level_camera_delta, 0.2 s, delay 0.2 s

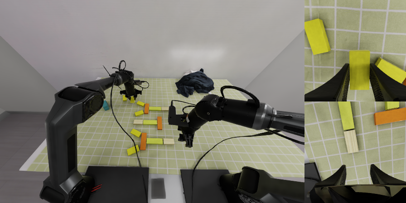R 140 408 167, -11 99 4, 17 -2 99, 45. L -145 454 458, -4 98 20, 100 4 3, 29. Camera 504, 1 73 68, 100 -1 0

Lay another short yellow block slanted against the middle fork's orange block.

R562484505501516500501 L563493466499528498471
